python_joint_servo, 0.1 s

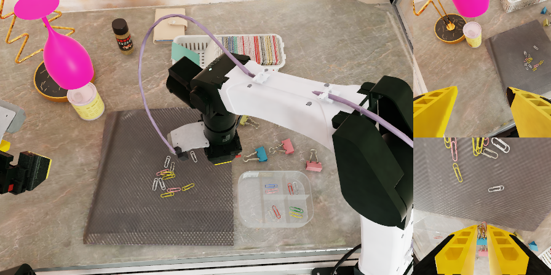R joints 44 115 87 -63 0 -55, 268 -46 63, -2 -1 -100, 99 15 -2, 14. L joints 18 55 48 -55 22 34, 235 304 165, 52 -25 -82, -42 -91 1, 79. Camera -21 -11 703, 45 -1 -89, -5 -100 -1
right.servo_j([0.763, 2.009, 1.525, -1.107, -0.007, -0.960])
right.gripper.move(0.014)
left.servo_j([0.320, 0.965, 0.833, -0.951, 0.379, 0.597])
left.gripper.move(0.079)

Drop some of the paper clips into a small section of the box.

right.servo_j([0.679, 1.857, 1.396, -1.107, -0.002, -0.630])
right.gripper.move(0.010)
left.gripper.move(0.080)
